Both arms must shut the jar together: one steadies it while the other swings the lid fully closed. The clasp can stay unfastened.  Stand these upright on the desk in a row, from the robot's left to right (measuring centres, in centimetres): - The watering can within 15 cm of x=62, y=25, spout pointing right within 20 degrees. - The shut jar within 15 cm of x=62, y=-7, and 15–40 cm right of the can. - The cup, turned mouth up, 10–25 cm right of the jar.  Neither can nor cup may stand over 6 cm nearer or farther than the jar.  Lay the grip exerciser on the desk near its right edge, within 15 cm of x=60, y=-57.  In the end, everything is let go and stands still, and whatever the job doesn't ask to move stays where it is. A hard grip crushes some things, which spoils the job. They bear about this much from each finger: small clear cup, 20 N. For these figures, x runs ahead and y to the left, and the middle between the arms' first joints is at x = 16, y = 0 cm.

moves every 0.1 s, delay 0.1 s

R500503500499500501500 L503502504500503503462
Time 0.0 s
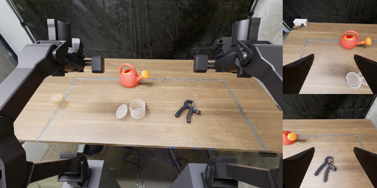C548 R569585363506564577600500492086 L440587369502564577600500498087

R499505500498501502500 L505504507499506506463
R497512499495502504500 L511508516498514512478
R496517499493503505500 L517511524497520518500
R496525498489505507500 L521514530497525523506
R495531498486507508500 L523516533498527525500
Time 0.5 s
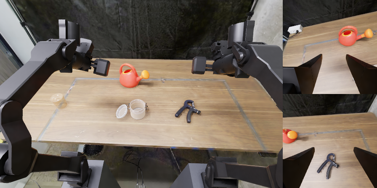C548 R568591363504570572599505489086 L445591376506567574595518476050

R494535498484509509500 L524517534498528525500
R493538498483510510500 L525517534498529525500
R493539497483510509500 L524516535499529525500
R493540497483511509500 L524516535500529525500
R493539497483511507500 L525516535500529524500
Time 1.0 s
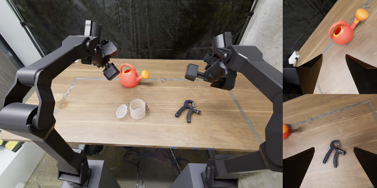C548 R565608362502587549594515470086 L458600393513573567556550434049

R493540497482512507500 L525516535500530524500
R493539497482512505500 L525515535500530524500
R492539497482512505500 L525516536501530524500
R493537497483512503500 L524517535501529522500
R494536497484513502500 L523517534501528521500
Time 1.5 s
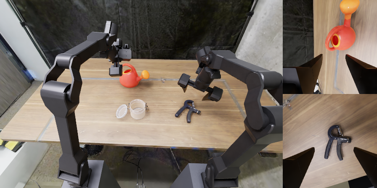C548 R561628360499598520584512447086 L471609410516579559494561421049

R495530498486511501500 L517521530500519514500
R496524499489509501500 L513525527500512508500
R497515499493505500500 L507521520500504503500
R498510499495504500500 L504516513
R499504500 L501507506
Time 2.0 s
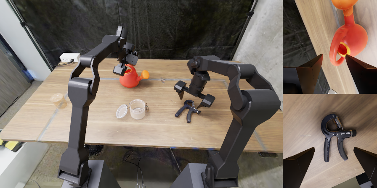C548 R559641359499600501574501433086 L478621423517582554463556426049

L501501502
hold
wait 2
R499505500
R499510499 L500500501
R499521498 L500502502
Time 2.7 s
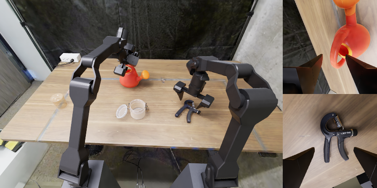C548 R559642359499600499574500432086 L478622424517582555464557426049

R500528497500499499500 L500503502
R500526497 L500504502
R500520498 L501506503
R500514500 L502505503
R500512499 L501504503500499499500
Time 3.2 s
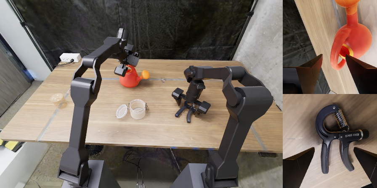C548 R558652359499600499574500433086 L478623425517582555464557426049

R500506500500500500460 L501502502500499499460
R500502500500500500460 L500502501500500500460
R500500500500500500460 L501501500500501500465
R500500500500500500460 L500500500500500500484
R501500500500500500460 L499502499500500500485
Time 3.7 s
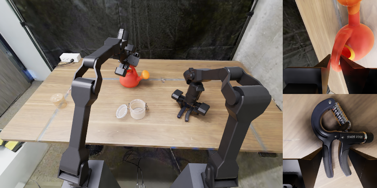C548 R558655359499600499574500433049 L479624426517582555465557426015

R500501500500500500460 L500501500500500500485
R500500500500500500460 L501501500499500500485
R500495500 L500497497
R501491500 L499493495
R500482500 L498488491
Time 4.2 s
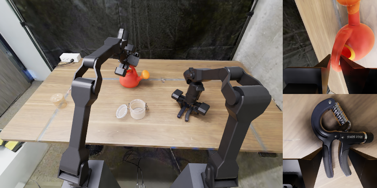C548 R558654359499600499574500433049 L479623425517582555465557426015

R500476500 L497481489
R500484500 L498487492
R500495499 L499496497
hold
hold
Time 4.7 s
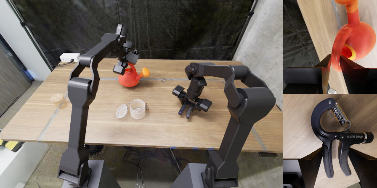C548 R558648358499600499574500433049 L478618422517582555465557426015

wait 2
R508500501500503500490 L496500500
R516501502500505500490 L493500499500499500490
R537501506500512500490 L483501497500496500490
R552501508500517500490 L476500495500494500490
R564501510500520500490 L466502493500493500490
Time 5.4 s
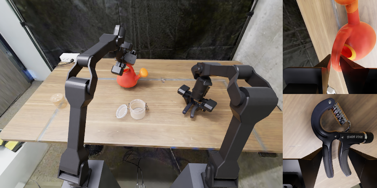C548 R568648360499600499566500425049 L474619421515582555467556424015

R568501510500521500490 L459501491500491500490
R570502510500520500490 L455501491500490500490
R569501511501519500490 L454502490500490500490
R569500511501517500490 L456503490500490500490
R569501511500517500490 L458503491500490500490
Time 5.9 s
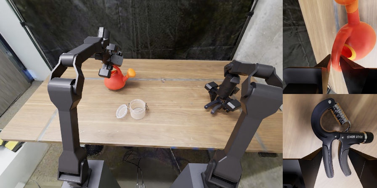C548 R602649364499600500536500407048 L453619417506582557479556420015

R567502510500515500490 L466504493500492500490
R565501510500513500490 L471505494500493500490
R551505508500510500490 L480507496501495500490
R538508507501507499490 L486509497500497500490
R520511503500503500490 L494508498
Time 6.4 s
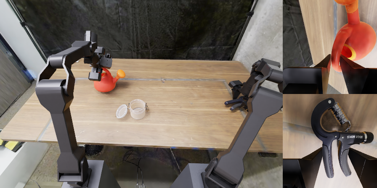C548 R633651368499600500515500401048 L438622414499582557489557418015

R510512502 L498507499
R503508500500501500539 L500506500500500500535
R500504501500500500539 L500505500500500500535
R500502500500500500535 L500504499500500500531
R500501500500500500511 L500501500500500500509
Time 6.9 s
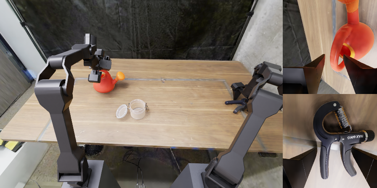C548 R637655369499600500512500401082 L437624414498582557490557418046

hold
hold
hold
hold
R499491499 L500498498
R497484497 L500496497
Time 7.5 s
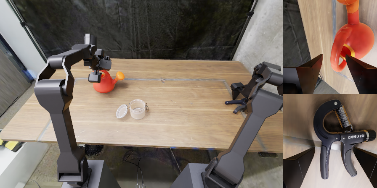C548 R636655369499600500513500401085 L437624414498582558490557419049

R491476495501498499500 L500493493
R485472493503496498500 L501489490
R468481492506489497500 L502486485499500499537
R455493491509483496500 L504485482498500499536
R444499490511478495500 L508492478496500497523
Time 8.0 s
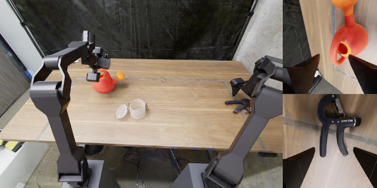C548 R627645365502600505522505402085 L437619409499582557490557418073

R439498490512476494500 L511498475495500495500
R437497489513474494500 L514506472493499493500
R435498489513473494500 L517510470491499491500
R436497490514471494500 L519512469490499491500
R436496489514471494500 L519512468490499491500
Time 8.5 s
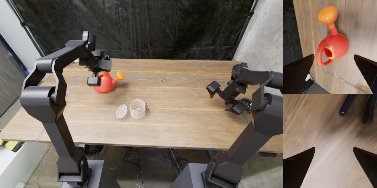C548 R596643361505596529562520424085 L443619396507588548497548412086

R436496490514469494500 L518511468490499492500
R436496489514469494500 L518512469490499492500
R435496489515468495500 L518512468490499492500
R435495489516467495500 L519512468489499492500
R435495489516467496500 L519511468489498493500
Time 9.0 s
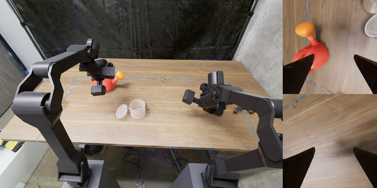C548 R567641357494587549591525468085 L451624382517593534504534406086

R436496489516467496500 L519512468489498493500
R435495488517467496500 L518512468489499493500
R435495488517467497500 L518512468488499493500
R434495488518468498500 L517511469489499494500
R434494488518469499500 L517510470489499495500
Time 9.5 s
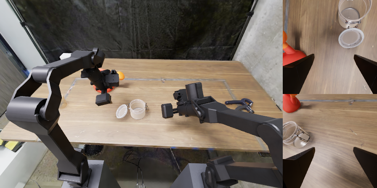C548 R531638351463570561592517536085 L460630364527595515510512401086

R438495488517472500500 L514508476491499496500
R440494488517474501500 L511507481493499497500
R457497491513482501500 L507505487495500498500
R473498494508488501500 L505503492497500499500
R489499498503495500500 L502501496
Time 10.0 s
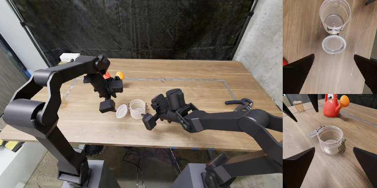C548 R504636347437553557568502573085 L466633354532595503511500401086

R496500500
hold
hold
hold
hold
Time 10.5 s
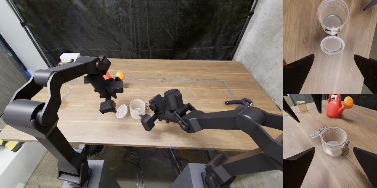C548 R502636347436553556566501575085 L466633353532595503511499401086

L502506501
L504512502
L508524503500501500500
L510532504500503499500
L509530503
L507523501
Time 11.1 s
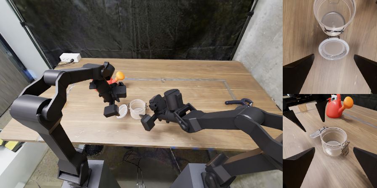C548 R502636347436553556566501575085 L469643354533595502510499400086

L506517500
L505514500
L503508500500500500495
L500503501500500500495
L500501500499500500490
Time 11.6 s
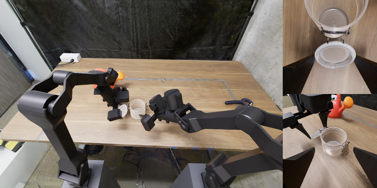C548 R502636347436553556566501575085 L472649355533594502509499400081

L500500500500500500490
L500500500500500500490
L500500499500500500490
L500500500500500500495
L500501499499500501495
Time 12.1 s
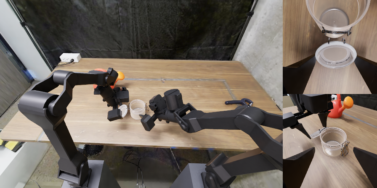C548 R502636347436553556566501575085 L472649355533594502509499400076

L499499504500506501495
L499499508500512501505
L500499514501519500500
L501499517501524500500
L502499517500524501500
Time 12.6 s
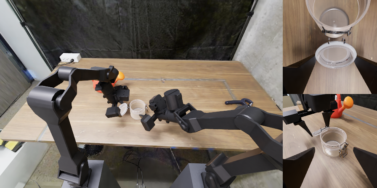C548 R502636347436553556566501575085 L472649359532595496491499400076

L502499515500521501500
L502499508500511500500
L500500502500504500500
hold
hold
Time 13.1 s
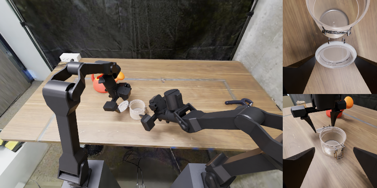C548 R502636347436553556566501575085 L472649363530595488467499405076

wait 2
R498503501501501501500
R496507503502502501500
R491514506504504503500
R486520509505506505500
R483523512506508507500
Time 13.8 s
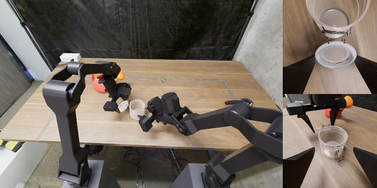C548 R500640349436549560569500573085 L472649363530595488468498405076

R482524513507509508500
R485520512506506508500
R488513512505503506500
R490509510504501505500
R492507508503500503500
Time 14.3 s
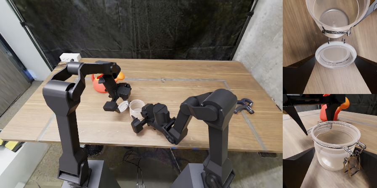C548 R492650355438535571576501566085 L472649363530595488468498405076

R496503505502500502495
R499501502501500501495
R500500500500500500490
R500500500500500500490
R500500500500500500495
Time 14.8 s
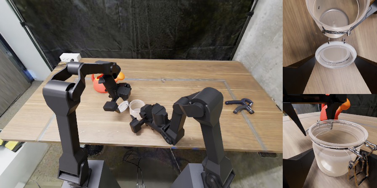C548 R491652356437532571575501566078 L472649363530595488468498405076

R500500501500500500490
R500500500500500500495
R500499500500500500495
R500500501500500500495
R500500501500500500505
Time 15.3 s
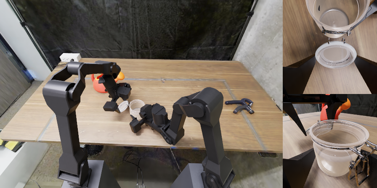C548 R490652356437532571575501566077 L472649363530594488468498405076

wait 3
L497495501500500500508
L494490501
L493481501
L493474501
L498471500
R501502499 L504471499
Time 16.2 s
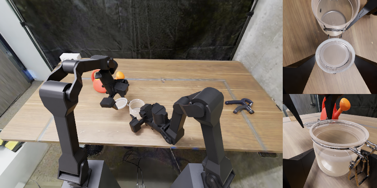C548 R490651356437531571575502566077 L470642364530595488468498405078

L511473496
L516475495
L521480493
L524483492
L527490490
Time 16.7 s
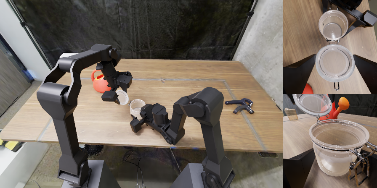C548 R491651357438531572576501565077 L474631363529595489468499405078

L529495490
L529503490
L527509490
L522512492499500499514
L517513494499500499508
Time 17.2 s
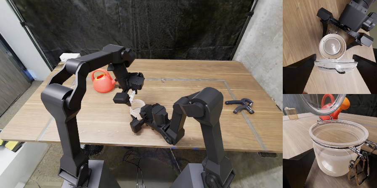C548 R491652356438532571576501566077 L489629357530595489467500405079

L508507497499500500506
L502500499
L491488503
L483480505
L484481504
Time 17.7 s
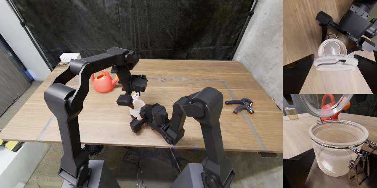C548 R491652356438532571576501566077 L490629357530595488468499405086

L489487502
L496494502501500500461
L499497502501500500461
L500499500500500500476
hold
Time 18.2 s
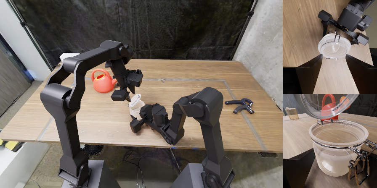C548 R491652356437532571575501566077 L486625358530595488468499405044

L500500500500500500509
hold
hold
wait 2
L501502500
L504504499
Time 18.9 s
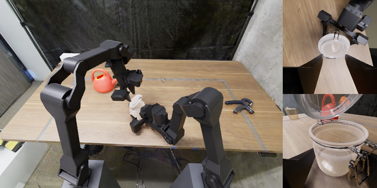C548 R491652356437532571575501566077 L486625358530595488468498405047

L511510497
L515514496
L516519495
L515521496
L511519497
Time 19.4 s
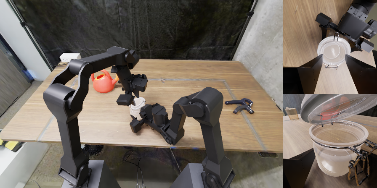C548 R491652356437532571575501566077 L492631356530595488467499405047

L507517498
L503509500
L501503500
L500497500
L499493500
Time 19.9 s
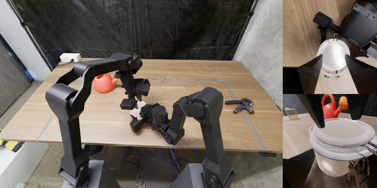C548 R491652356437532571576502565077 L495636355531595489467499405047

L500488500
L500486500
L500490500
L500497500
hold
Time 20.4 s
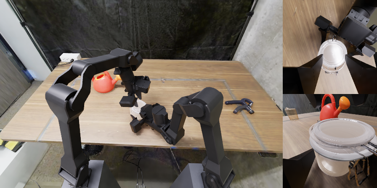C548 R491652356437532571576502566077 L495631355530595488468498405047

hold
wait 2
R500499500 L491490502500499500527
R501498501 L483481505500499500527
R504491510500501500500 L467483508503487499516
R509484520 L454492506504476499500
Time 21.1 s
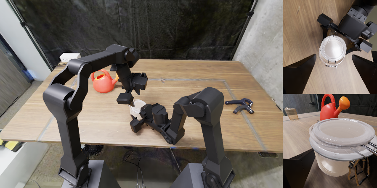C548 R491651357438532572576501565077 L490627356530595490471499404077

R515486535500504500500 L446500506504466499500
R519492543500507500500 L444503506505463499500
R522496550500508500500 L445504505505463498500
R524499553500507500500 L445504505506463498500
R523499554500506500500 L445503504506463497500
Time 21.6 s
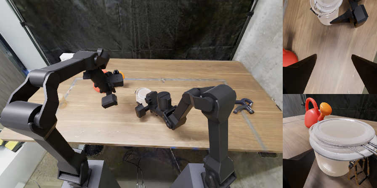C548 R500647377445532577582502558077 L463627359530594516528507404076

R524499555500506500500 L445503504506463497500
R522499552500505500500 L446503504506463496500
R521500549501504500500 L445504504507463496500
R517504538 L445503505508463496500
R512508528500502500500 L444503504508463495500
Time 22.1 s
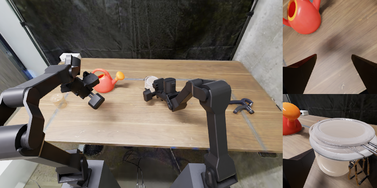C548 R512647400452532582587501550077 L439629362518590540577513437076

R506510515 L443502504509464495500
R502512507 L441502504510464495500
R500508502500500500514 L440502504512465495500
R500504500500500500510 L440503503513465494500
R500501500500500500507 L441503503513467494500
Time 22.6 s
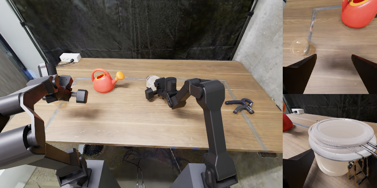C548 R515652408454532583587501548083 L407631364490580559599510504076

L443502503513468495500
L457502502510477496500
L472501501507486498500
L488500501504494499500
L496500500
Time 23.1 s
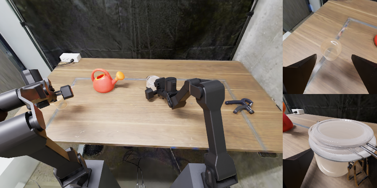C548 R515651408454531583587501548085 L386632366469571563590500544076

hold
hold
hold
R501499497 L498503503
R503499495499500499500 L497508506501500501500
R507498488498500498500 L492516512504500503495
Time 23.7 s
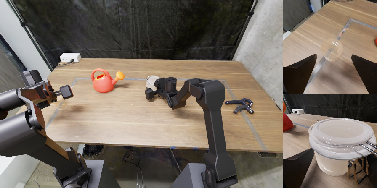C548 R515652407454532583587501549085 L386633367469570564589499545076

R510494483497500498500 L489523516505500503495
R514493477496500498500 L490522516504500502495
R515492475496500498500 L492518513
R514494477497500498500 L494514510
R512494480497499498500 L495511508
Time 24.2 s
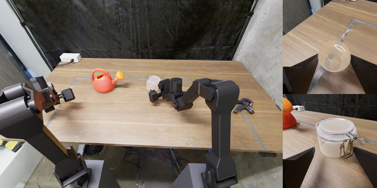C548 R521648398455538581588501548085 L382643373467566567589500545066

R507497489 L497505504501499501495
R502499496 L499501501501499501495
L500499501500500500495
L499500500500500500495
L500499501500500500495
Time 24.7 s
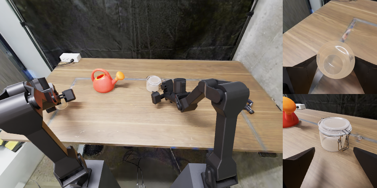C548 R523647394455540580587501549085 L381645375466565568589500545063

L500500500500500500495
L501495499500500500508
L501489498
L502482495
L504476494
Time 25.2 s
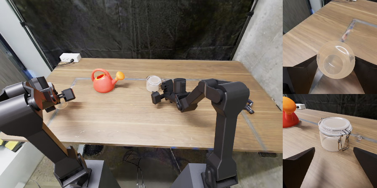C548 R523647394455540580587501549085 L381642374466566567589500545062

L503484496
L501494499
hold
hold
R500498498500501502495 L506498499502500499500
R499497496499501504495 L513497499504500497500
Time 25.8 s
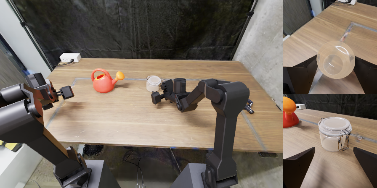C548 R523647393455540580587501549084 L382637373466565568589499545062

R498493492497503509495 L531493500509500493500
R498490489496504512496 L545490500513501490500
R498485484495505518495 L557487500516502486500
R498482480494505521500 L562485500517503484500
R497480478492505524500 L565485499517505482500
